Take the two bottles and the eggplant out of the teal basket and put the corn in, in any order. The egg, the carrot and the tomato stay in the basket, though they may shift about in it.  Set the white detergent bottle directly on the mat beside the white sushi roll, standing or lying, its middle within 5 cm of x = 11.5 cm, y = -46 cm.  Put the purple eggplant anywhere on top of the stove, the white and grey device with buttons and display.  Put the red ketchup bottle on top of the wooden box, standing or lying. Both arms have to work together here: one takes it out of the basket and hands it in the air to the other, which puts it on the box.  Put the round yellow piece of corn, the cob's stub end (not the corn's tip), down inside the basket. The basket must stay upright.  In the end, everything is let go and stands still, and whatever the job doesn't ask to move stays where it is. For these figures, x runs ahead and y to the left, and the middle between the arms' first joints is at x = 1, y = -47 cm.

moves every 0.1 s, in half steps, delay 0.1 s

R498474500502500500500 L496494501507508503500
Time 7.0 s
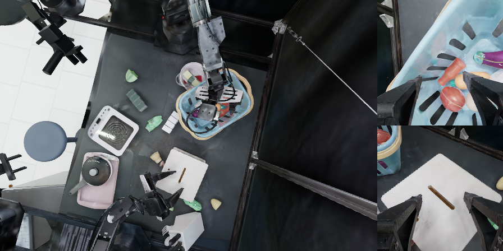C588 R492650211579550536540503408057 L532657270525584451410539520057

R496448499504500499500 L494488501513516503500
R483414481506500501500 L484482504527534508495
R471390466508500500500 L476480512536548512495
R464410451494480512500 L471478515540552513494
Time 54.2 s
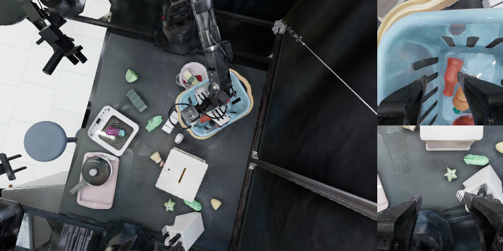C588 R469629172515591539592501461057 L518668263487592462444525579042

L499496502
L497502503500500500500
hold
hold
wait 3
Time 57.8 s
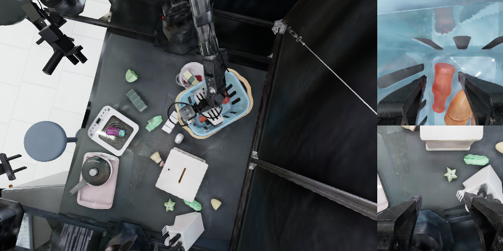C588 R469629172515591539592501461057 L515680266485593465449523583044

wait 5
L495514503500500500491
L487528507502500501492
L493520504500500502495
L499504504500500500500
L501500506500500500464
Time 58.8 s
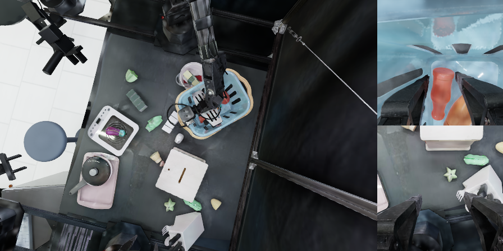C588 R469629172515591539592501461057 L514682265485593465449523583036

L503498505500500498464
L501500506500500500472
L501500504500500500472
L501500504500500500472
L509474502498500499490
L516446500
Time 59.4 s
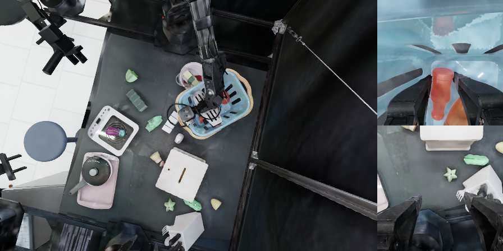C588 R469629172515591539592501461057 L514682265485593465450523583028

L518416500
L523402503
L519384504497492505490
L518370500498486511490
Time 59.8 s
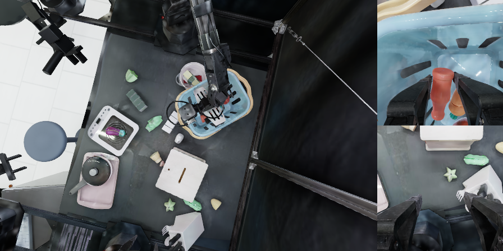C588 R469629172515591539592501461057 L516669265484592465450523583028

L510384491504468534490
L505404485509452555490
R514496515496492493500 L504410464511444565490
R526492531494486483500 L503410444512442567490
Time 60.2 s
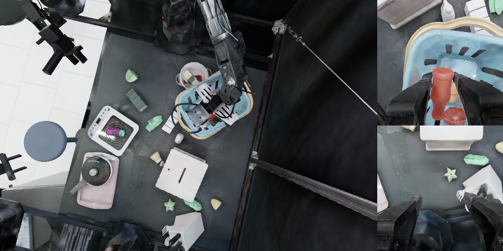C588 R469629172516591539592500462057 L516650263471589464430505571028

R544490566486466468500 L503428434509444566490
R558488589482450459500 L502446432509444566490
R568488607476442452500 L508462428507442564490
R574486614476440448500 L510470428507442564490
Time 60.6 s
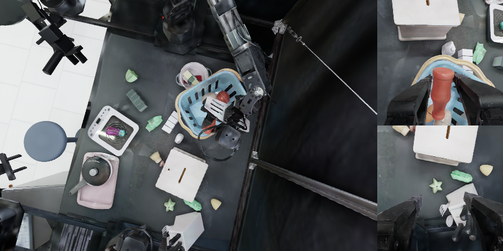C588 R477628182525591535597480483057 L515640252451576458415467540028

R576486614475440446495 L509472416507442564490
R574484612477442448495 L509474407507442564490
R567480603480448451500 L506474404504444563490
R559480593483452455500 L502474403504446561490
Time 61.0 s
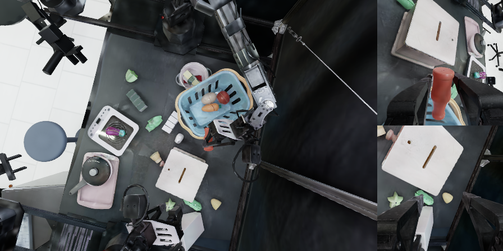C588 R491628201539586531585453523053 L515637237441558443427432506028

R550480581485458460500 L501474409503450557490
R544478572488464466500 L501474416504454552490
R535478560492470473500 L501474426502460545490
R528478551495476477500 L501474436501464539490
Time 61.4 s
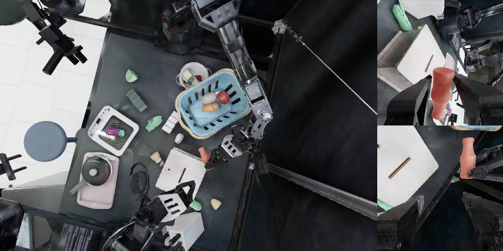C588 R500627213549581533565441548053 L516635222444542428457411482028

R519478537498482482500 L502476448501472531490
R511480528499486486500 L502478456500476525490
R503494514499494494500 L501480469498484517490
R499506502498500500500 L503482479496488511490
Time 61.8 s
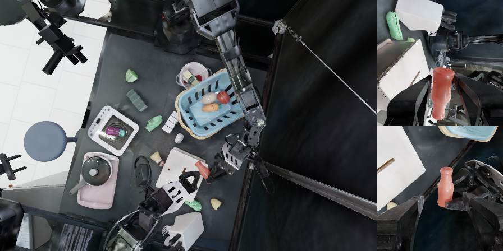C588 R504627219553578534554438557053 L515634214450534420480406473028

R496502501 L503494493499494504490
R496494501 L505506503500498500490
R496492499 L501504506
R494490501 L501502506
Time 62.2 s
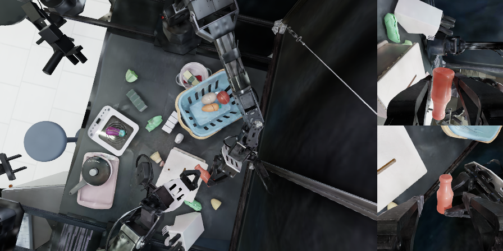C588 R504628219552579533555439558053 L516634212451533419484405471028

R494490501 L501500506
R496490501 L501500506
R496490501 L503498505
R494492501 L503496505
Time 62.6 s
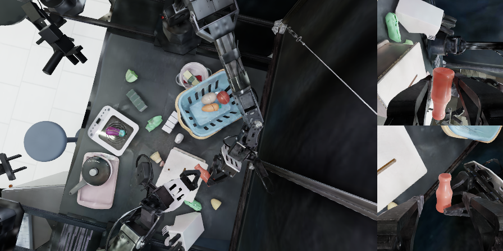C588 R504628219552579533555439558053 L516635212451533419484406471028

R494490501 L503498505
R496490501 L503496505
R494490501 L501496504
R494490501 L501496504
R494490501 L503494505
R496490501 L503496503
R496490501 L503496505
R496490501 L503498505
R496490501 L503496505
R496490501 L501496504
R496490501 L501496504
R498492499 L503496505
R500494500 L503496503
L503496505
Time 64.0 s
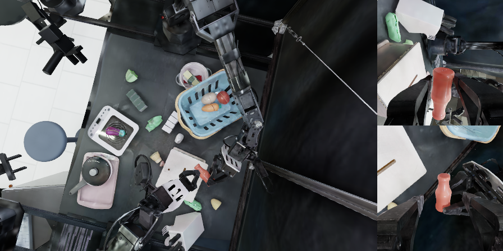C588 R504628219552578534555439557053 L516635212451533419484406471028

L503496503
L503496505
L503496503
L503496503
L503496505
R509508510502502500500 L503496503
R517518519502506500500 L503496505
R524528525502508500500 L503496503
R530532524504510501500 L503496503
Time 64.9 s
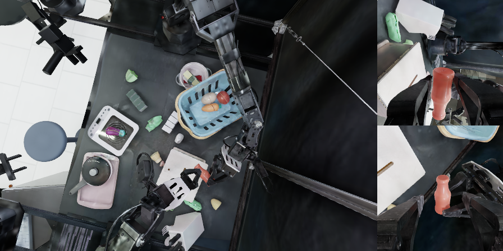C588 R505629220553578534556438555053 L516635212451533419484406471028

R530530522502506500493 L503496505
R529528518502502500493 L503496503
R525520511500502500494 L503496503
R524514505 L503496505
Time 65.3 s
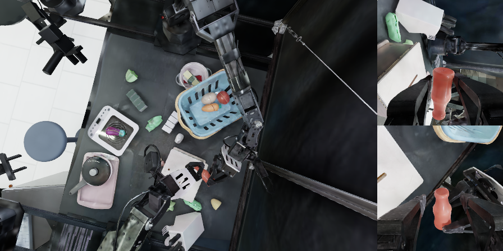C588 R508634224554577533557437553046 L516635212451533419484406471028

R512510497 L503496503
R503512495499500502500 L503496503
R501510494499500502460 L503498505
R503508493499500502460 L503498505
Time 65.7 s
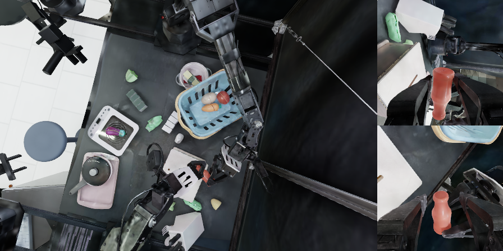C588 R509635225554577534557437553037 L516635212451533419484406471028

R504508493498502500470 L503496505
R504506493498502500482 L503496503
R504506493498502500483 L501496504
R504506493498502500483 L501494504
R504508493 L503498505
R504506493 L503496503
R504506493 L501496504
R504506493 L501496504
R504506493 L501496504
R504506493 L501496504
R504506493 L501496504
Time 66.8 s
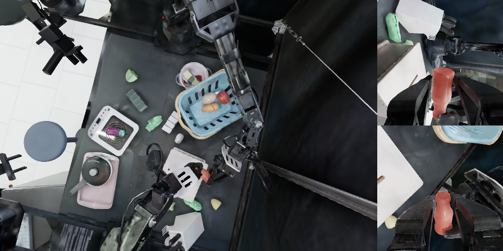C588 R509636225553578533558438553018 L516635212451533419484406471028

R503506495 L499496504
R503504495 L499494504
R503504495 L499494502
R503504495 L499494502
